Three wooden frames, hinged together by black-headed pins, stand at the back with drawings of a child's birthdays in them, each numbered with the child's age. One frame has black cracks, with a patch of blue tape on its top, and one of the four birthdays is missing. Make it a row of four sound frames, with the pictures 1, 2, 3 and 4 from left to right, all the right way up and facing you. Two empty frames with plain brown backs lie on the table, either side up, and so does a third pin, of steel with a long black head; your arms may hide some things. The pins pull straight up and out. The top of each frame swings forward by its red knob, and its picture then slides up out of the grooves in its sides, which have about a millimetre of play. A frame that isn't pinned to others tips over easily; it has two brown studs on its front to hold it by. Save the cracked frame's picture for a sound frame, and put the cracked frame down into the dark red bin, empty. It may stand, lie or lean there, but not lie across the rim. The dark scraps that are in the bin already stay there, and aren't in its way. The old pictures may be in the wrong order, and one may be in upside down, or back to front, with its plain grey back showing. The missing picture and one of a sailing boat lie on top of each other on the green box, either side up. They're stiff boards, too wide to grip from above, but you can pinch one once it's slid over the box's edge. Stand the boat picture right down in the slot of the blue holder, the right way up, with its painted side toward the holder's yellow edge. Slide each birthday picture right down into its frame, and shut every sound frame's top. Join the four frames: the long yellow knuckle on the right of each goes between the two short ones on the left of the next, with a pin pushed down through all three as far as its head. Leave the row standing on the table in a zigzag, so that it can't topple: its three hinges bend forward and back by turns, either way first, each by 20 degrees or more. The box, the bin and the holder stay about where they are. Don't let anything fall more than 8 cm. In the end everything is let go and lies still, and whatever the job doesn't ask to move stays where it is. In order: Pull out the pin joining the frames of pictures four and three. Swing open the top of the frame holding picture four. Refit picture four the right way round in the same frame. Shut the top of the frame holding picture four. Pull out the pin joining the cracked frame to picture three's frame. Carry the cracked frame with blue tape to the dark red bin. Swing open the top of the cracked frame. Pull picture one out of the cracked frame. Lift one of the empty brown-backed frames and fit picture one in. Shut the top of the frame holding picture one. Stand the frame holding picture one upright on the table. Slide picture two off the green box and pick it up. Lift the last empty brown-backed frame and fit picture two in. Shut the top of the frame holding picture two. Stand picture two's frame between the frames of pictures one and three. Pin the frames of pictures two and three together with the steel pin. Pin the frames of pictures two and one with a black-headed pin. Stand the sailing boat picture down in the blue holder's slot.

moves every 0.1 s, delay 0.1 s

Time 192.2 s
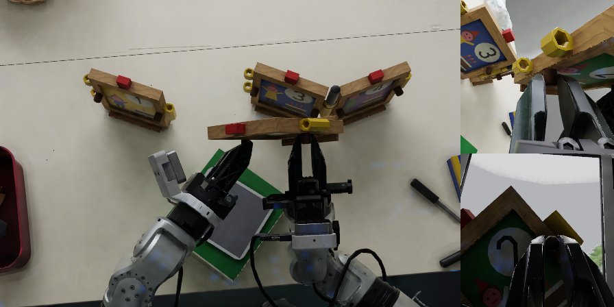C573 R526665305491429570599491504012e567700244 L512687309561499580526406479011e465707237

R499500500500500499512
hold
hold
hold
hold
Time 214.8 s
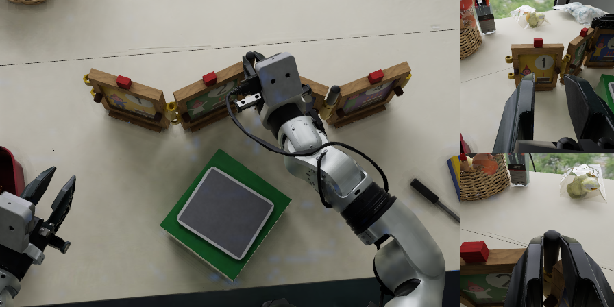C573 R509697345460524588591500541013e560683270 L452685299540522589591498459024e436681211

R500506497
R500505498
R500503499
R500502499
R500502499
R500502499
R500502499
R500502499
R500502499
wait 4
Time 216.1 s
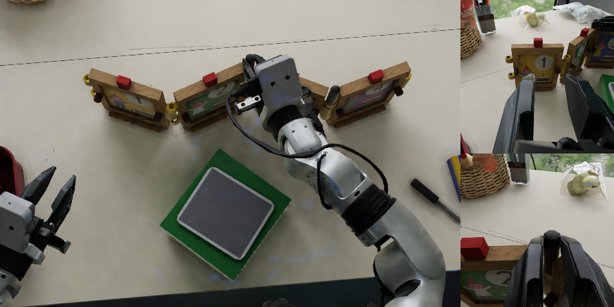C573 R509698345460525588591500541013e560684269 L452685299540522589591498459024e436681211

hold
R500501500500500500514
R500501500500500500514
R500501500500500500511
R502499501
R502499501
R501499501
R501499501
R503494496
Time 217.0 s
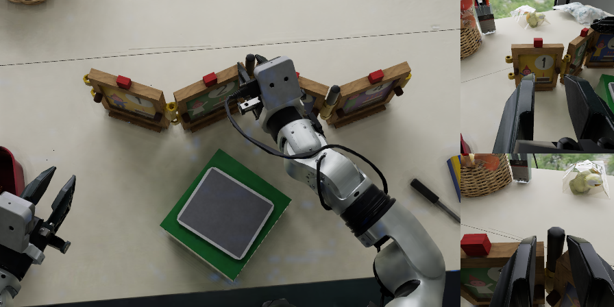C573 R509698344459525588591501542025e561684269 L452685299540522589591498459024e436681211

R505489490
R504484485
R501479484
R499482489501498502500
R498488495
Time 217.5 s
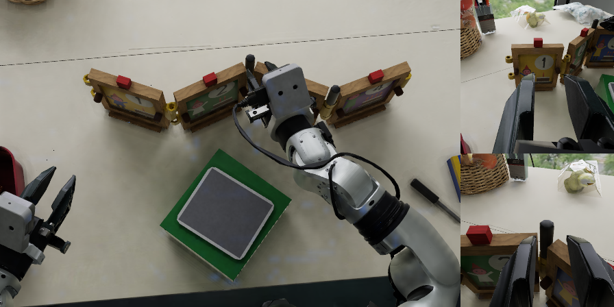C573 R513695339461527588591499541025e565683267 L452685299540522589591498459024e436681211

R497493499
R498494501
R498493501
R498493501
R509493483495498498500
R521494465488497493500
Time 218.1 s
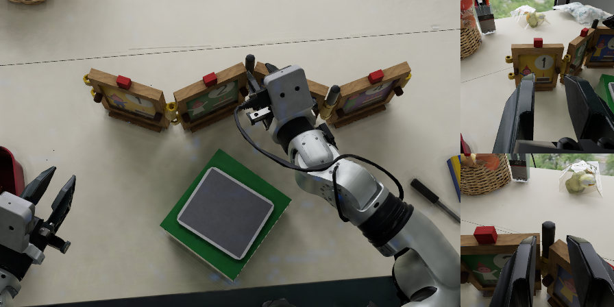C573 R513694338460528587591500542025e568681266 L452685299540522589591498459024e436681211

R528499458483495489500
R524507461481493489500
R525514470480493489500
R527515476481494489500
R528518481481495488500
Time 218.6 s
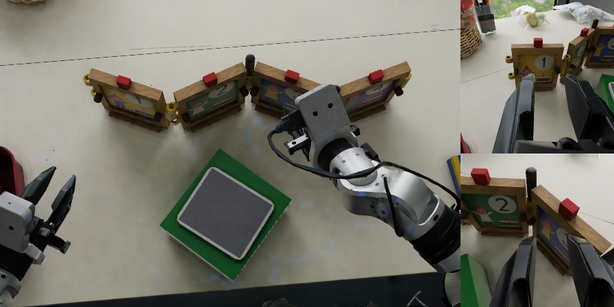C573 R526696325462553576587494548025e578673262 L452685299540522589591498459024e436681211

R531521485481496488500
R532524487480496488500
R534526487480496487500
R536526487480496486500
R537526487480496486500
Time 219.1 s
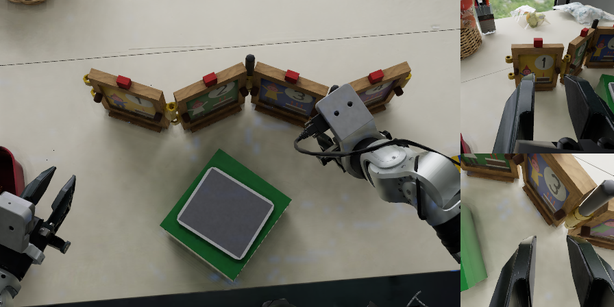C573 R538704319468577556581492558025e580666262 L452685299540522589591498459024e436681211

R538526487480497486500
R540526487480497485500
R540525486481497485500
R540525486481497485500
R540525486481497485500
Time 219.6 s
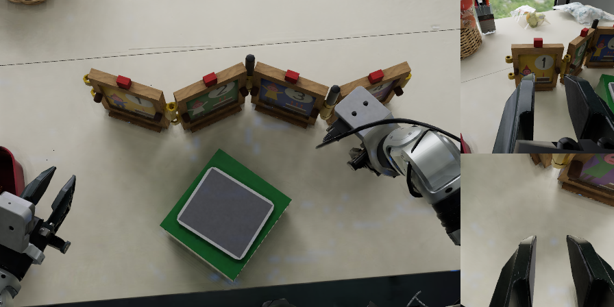C573 R551714313481593531574493566025e578661265 L452685299540522589591498459024e436681211

R540525486481497484500
R541524487481497484500
R541522486481497484500
R541520488482497485500
R540518488483497485500
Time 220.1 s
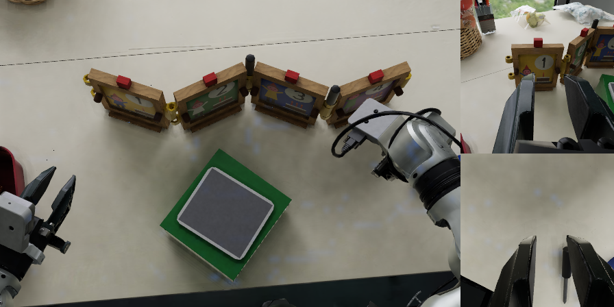C573 R565724308499600504568498573025e572661270 L452685299540522589591498459024e436681211

R535513491487498487500
R531508493490498489500
R522504495494500492500
R516502497497501495500
R511500498499501496500
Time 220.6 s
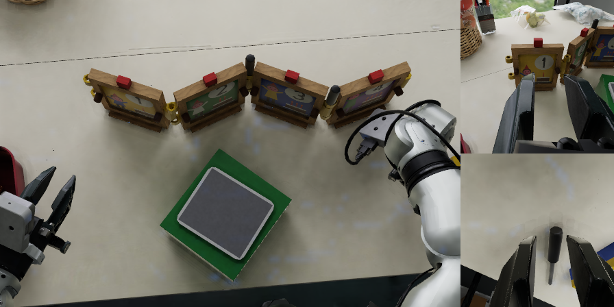C573 R574729305512599489564501577025e566664274 L452685299540522589591498459024e436681211

R510500498500501497500
R509500498499501497500
R508499498499501497500
R508499499500501497500
R504499499
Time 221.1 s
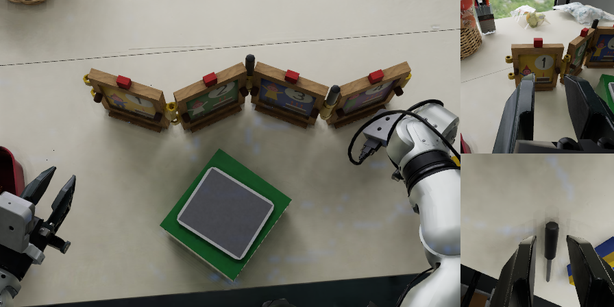C573 R576729305513598488565500576025e566664274 L452685299540522589591498459024e436681211

R502500499
hold
hold
hold
R501505499
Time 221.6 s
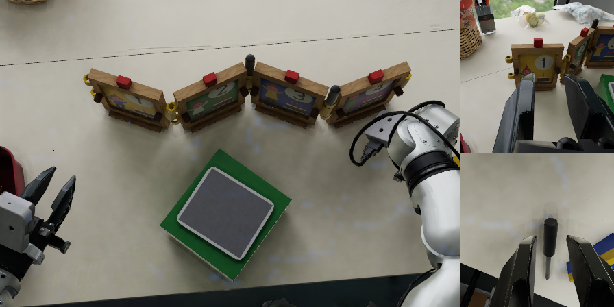C573 R576729305514598488565500576025e567664273 L452685299540522589591498459024e436681211

R502509499500501500500
R501510499
R499509501500501501500
R499508501
R500508501
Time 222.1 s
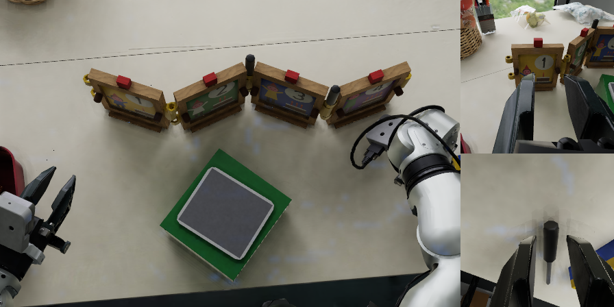C573 R577732304515598487566500575025e566666273 L452685299540522589591498459024e436681211

R501507500
R499506500
R499504501
R498502501
hold
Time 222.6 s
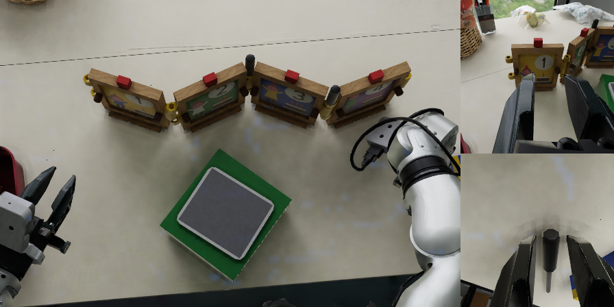C573 R578735304515598487566500575025e565668274 L452685299540522589591498459024e436681211

hold
R499500500500501500475
R499500500500501500475
R499500500500501500487
R499500500501500500488
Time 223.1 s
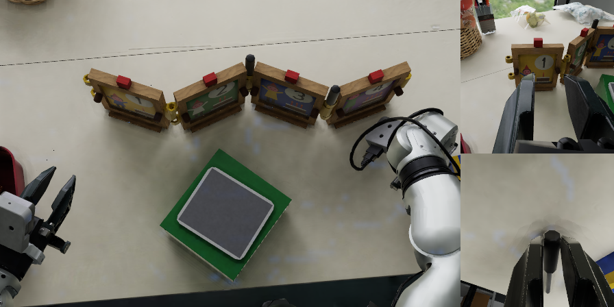C573 R578735304515598487566500575013e565669274 L452685299540522589591498459024e436681211

R499500500500500500488
hold
hold
hold
hold
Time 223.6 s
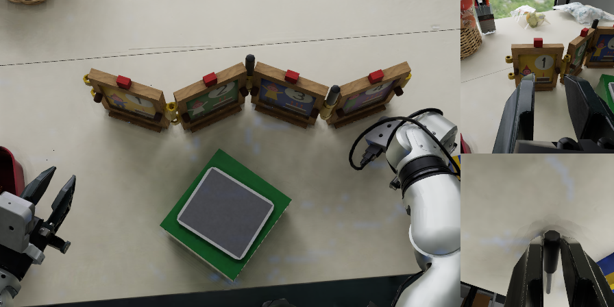C573 R577735304514598488567500575013e565668274 L452685299540522589591498459024e436681211

R501485500
R501471499
R501475499
R499489498
R498498499
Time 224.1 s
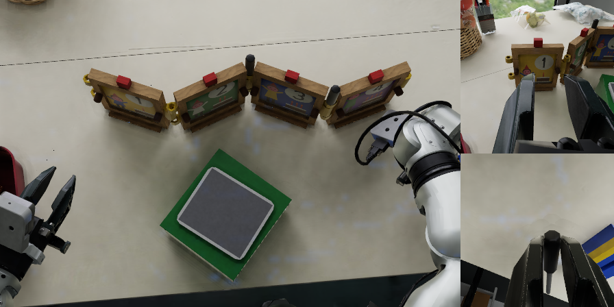C573 R578728304515598487566500575013e568663273 L452685299540522589591498459024e436681211

R500498501
R500498502
R501498502
R479485508507500507490
R457472514513499515490
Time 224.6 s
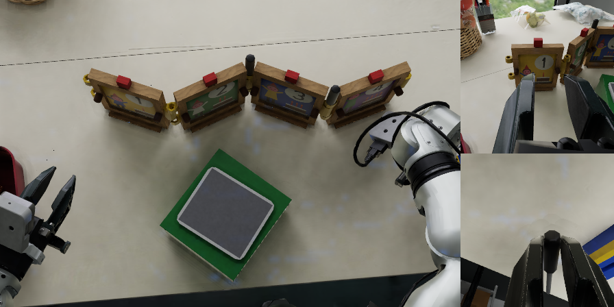C573 R577727304514598489566499575013e569662272 L452685299540522589591498459024e436681211

R439464517517499521490
R432464517517497523490
R432462518517497523490
R432459519518497523490
R432457520518498523490
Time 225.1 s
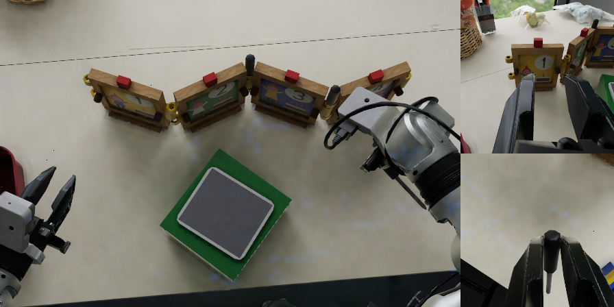C573 R554713310487599510565500576013e572656270 L452685299540522589591498459024e436681211

R431456519518497524490
R432457517518497524490
R433456517518497524490
R433454517518497524490
R434452517518497524490
